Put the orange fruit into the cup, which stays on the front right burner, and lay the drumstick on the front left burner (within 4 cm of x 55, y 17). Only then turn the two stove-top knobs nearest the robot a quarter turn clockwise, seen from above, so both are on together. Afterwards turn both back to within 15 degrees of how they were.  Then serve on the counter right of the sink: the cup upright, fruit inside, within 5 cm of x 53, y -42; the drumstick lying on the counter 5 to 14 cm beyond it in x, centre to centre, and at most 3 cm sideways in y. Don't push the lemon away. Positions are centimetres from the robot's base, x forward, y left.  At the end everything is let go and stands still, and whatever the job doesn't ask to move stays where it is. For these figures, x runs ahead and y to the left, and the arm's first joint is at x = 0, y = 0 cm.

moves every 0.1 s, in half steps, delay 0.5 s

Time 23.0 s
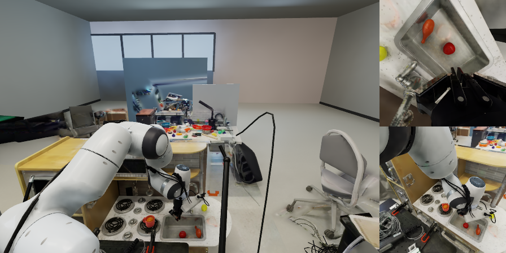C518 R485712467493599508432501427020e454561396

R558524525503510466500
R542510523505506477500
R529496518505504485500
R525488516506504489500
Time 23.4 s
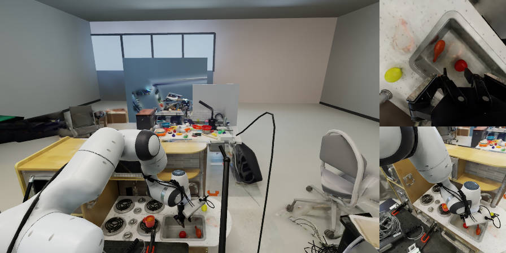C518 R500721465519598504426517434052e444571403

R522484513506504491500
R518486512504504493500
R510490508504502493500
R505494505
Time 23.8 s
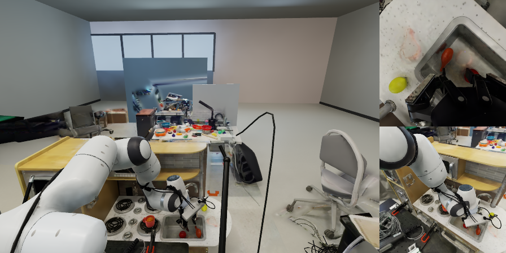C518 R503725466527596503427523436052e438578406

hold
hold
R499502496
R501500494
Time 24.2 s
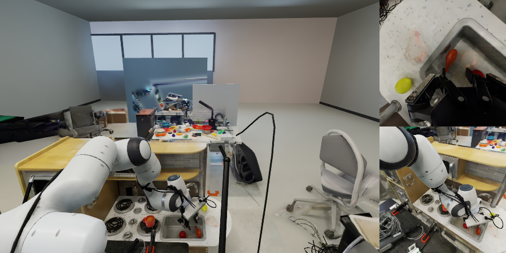C518 R506723468530595505427526437052e437579406

R501498496
R501498496
hold
hold
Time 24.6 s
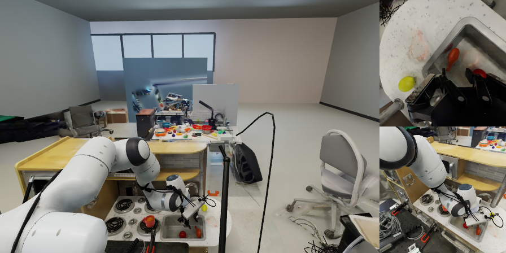C518 R506724469531595506427528437052e437579406

hold
hold
R503516495498502502500
R508532491
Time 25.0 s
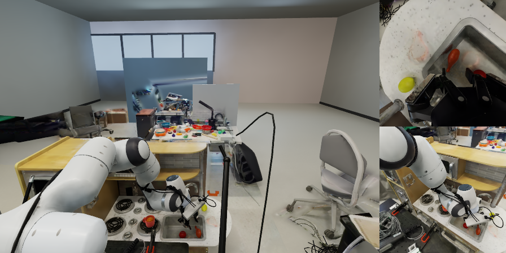C518 R506724468532595505427528437052e437580406

R512542492
R517548497
R519550508
R519550516
R512540519
R508528520
R497520514
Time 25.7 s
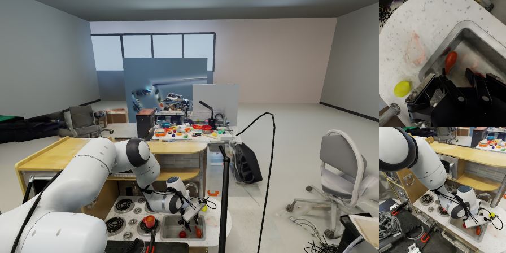C518 R507727465532595503427527437052e437582406

R491514506
R486512499
R482510490
R479504485
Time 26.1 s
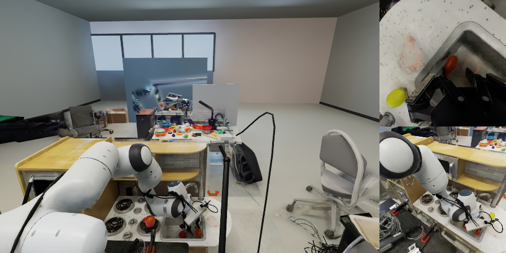C518 R509732465532595503427527437052e439586406

R475496482
R472472486
R469448491499502506500
R473428494498504518500
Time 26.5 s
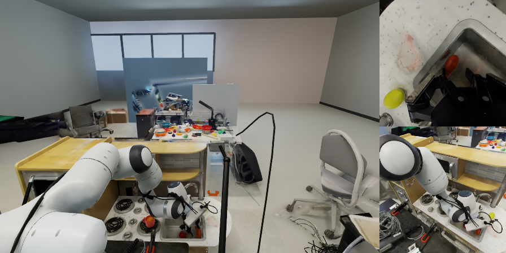C518 R508733464532595504427527437052e438587407

R478414495498506530500
R483418492496506538500
R492422490496504540500
R494442491496500530500
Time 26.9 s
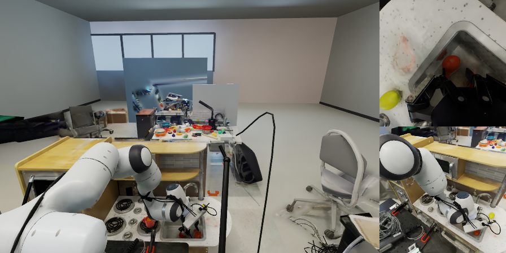C518 R507733463533594504428528437052e439584406

R487462493497498522500
R477482495497496514500
R470494496496494509500
R472498496496494507500
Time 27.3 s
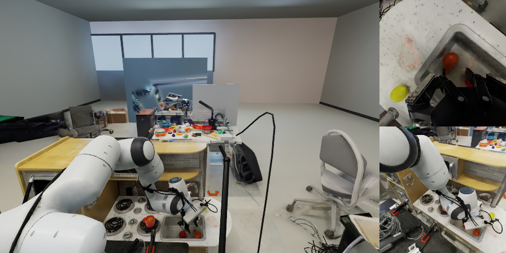C518 R506724463522598503422519441052e443576404

R480494496496496507500
R488492498499496506500
R494490499
R498492500
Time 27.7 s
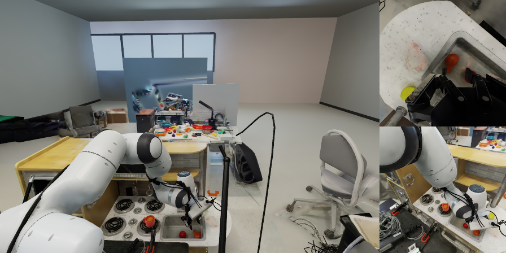C518 R507720462516599503420515442052e449570401

R500494498
hold
hold
hold
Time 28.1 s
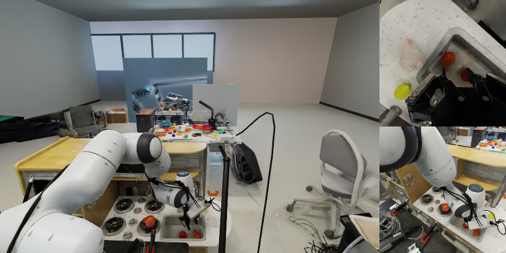C518 R504719462514599502421512439052e449569401

R498504502
R500504502
hold
hold
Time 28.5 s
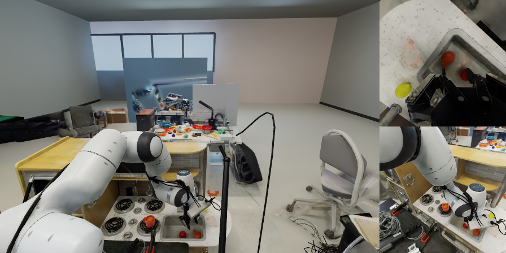C518 R505718462513599502421511439052e450568401

hold
hold
hold
R509506504498478502527
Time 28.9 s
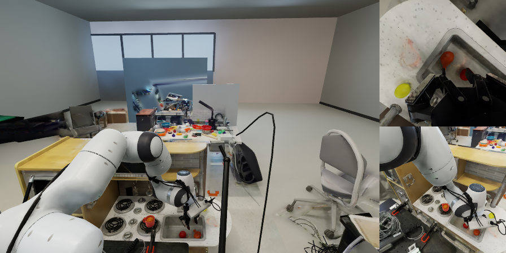C518 R504719462512599502421511440052e450568400

R517508508497454505527
R528514512494422509524
R541516517491400512515
R549520519489396512506
R551528521488400510500
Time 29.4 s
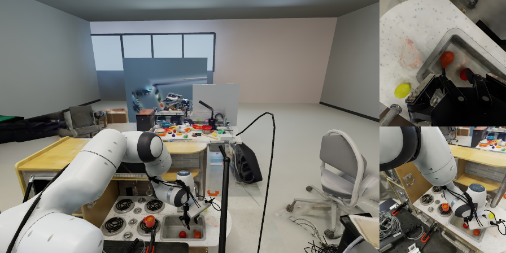C518 R504719462512599502424510435059e453568399

R539554520491430504500
R523578519494456501500
R508592518496478499500
R503598517498488500500
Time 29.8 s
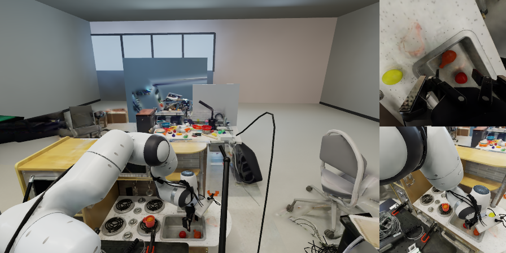C518 R508719462504600501462503408079e460570396

R507586516498494498500
R513572515
R515560515
R515554515
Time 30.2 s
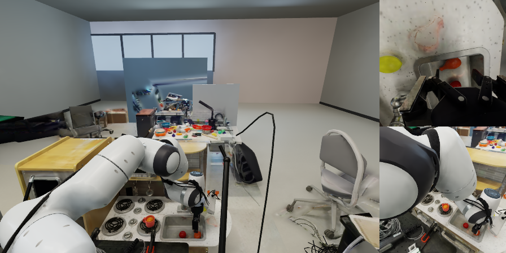C518 R510726462502600499484500401079e466577394

R516542514
R514532511
R511520506501498496492
R510512500499498496492
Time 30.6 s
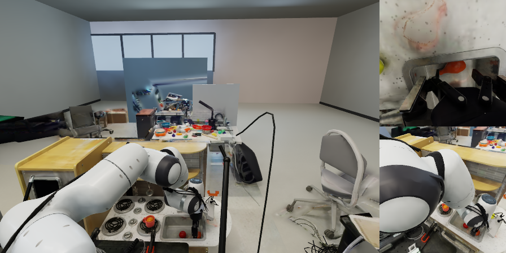C518 R510735463501600499485499401079e467585395

R502508498500496498489
R497508497500494500500
R487506495500490502492
R479506493501486504500
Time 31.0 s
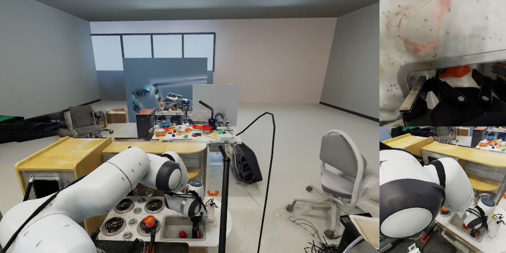C518 R510738463501600499485499401077e467589395

R473504490499490504490
R472502488500492502494
R472498486500496500490
R472494486500496498495
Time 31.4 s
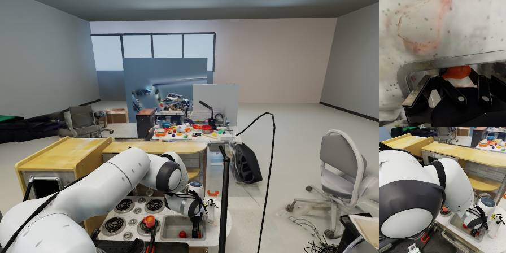C518 R509738463501600500487500401066e467589395

R478494487
R484496488
R492496490
R496496491
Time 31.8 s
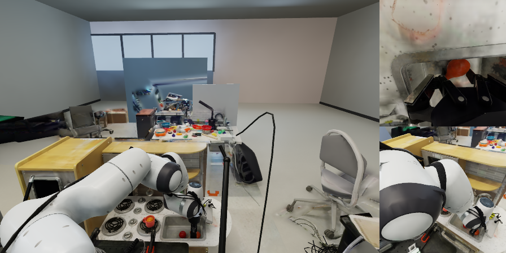C518 R506739463498600500490500400055e467588395

R497496493
R497496493
R499496496
R500496498
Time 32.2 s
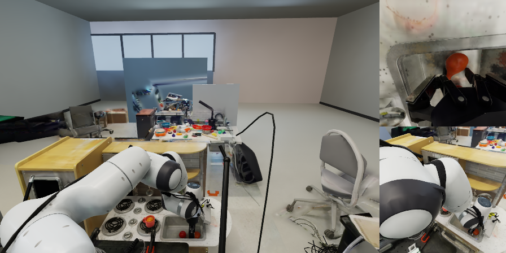C518 R503739462498600500491500400051e467587395

hold
hold
hold
hold
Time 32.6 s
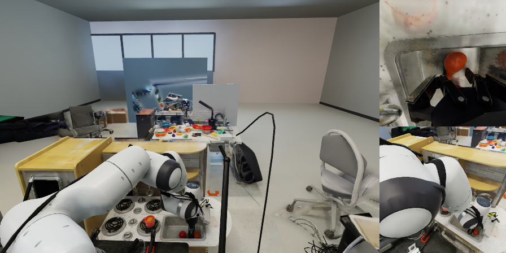C518 R503739461499600500493500400051e467586395

hold
R505502505498500500511
R508502510498500500511
R518502512498502500509
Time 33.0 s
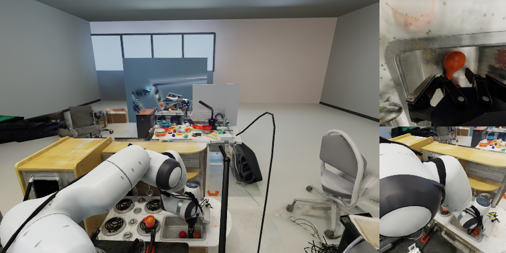C518 R503738461499600500492500400051e467585395

R528502512498504500500
R537502510498506500500
R540506506498506500500
R538508504
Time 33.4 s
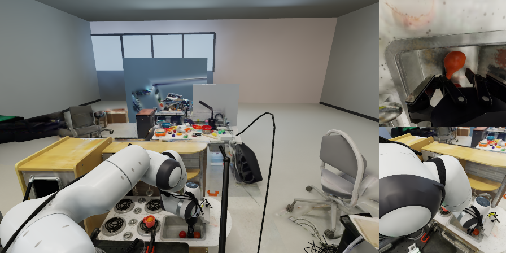C518 R502738462499600500492500400062e467585395

R534512503
R525514505
R517516506
R513518507
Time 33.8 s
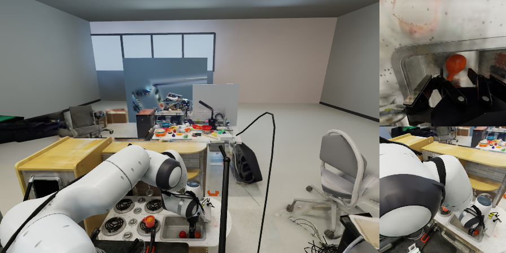C518 R506737462501600500490500401062e467585395

R509518508
R509518508
R509518508
R510516510
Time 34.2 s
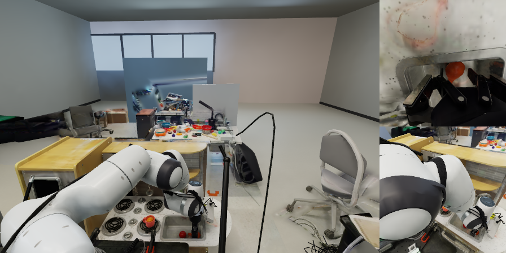C518 R509736462501600500488500401062e468585394

R510510512
R507502514
R503498513
R498494508
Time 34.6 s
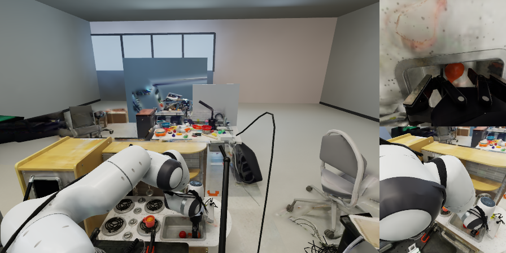C518 R509737461500600498488498401062e468586394

R497494505
R496496499
R497498497
R497498497
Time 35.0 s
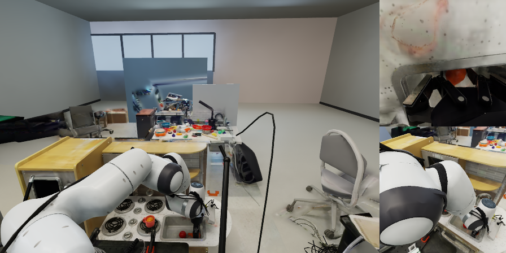C518 R511739462501600499488499401062e469589394

R497498497
R497498497
R497498497
R497498495
